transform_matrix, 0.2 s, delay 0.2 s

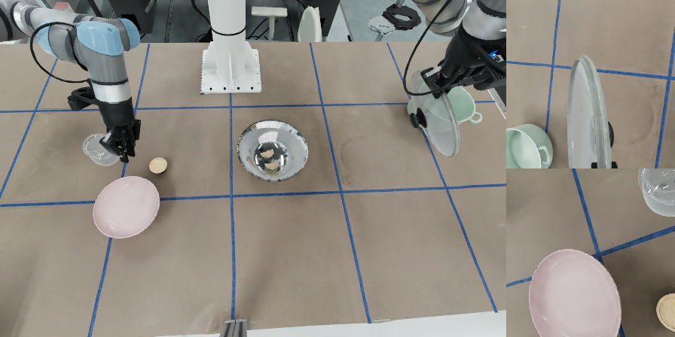R 528 -294 201, 44 -14 -89, -84 27 -46, 30. L 505 485 411, -6 30 -95, 10 -95 -31, 13. Camera 857 24 807, -41 6 -91, 6 100 3
right matrix: -0.304 -0.845 0.441 0.528 -0.953 0.270 -0.140 -0.294 -0.001 -0.462 -0.887 0.201; gripper: 0.030
left matrix: 0.993 0.102 -0.060 0.505 0.116 -0.945 0.305 0.485 -0.025 -0.310 -0.951 0.411; gripper: 0.013

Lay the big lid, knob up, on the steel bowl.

right matrix: -0.304 -0.844 0.441 0.528 -0.953 0.270 -0.140 -0.294 -0.001 -0.463 -0.887 0.201
left matrix: 0.982 -0.186 -0.009 0.542 -0.185 -0.981 0.058 0.393 -0.020 -0.055 -0.998 0.477; gripper: 0.000
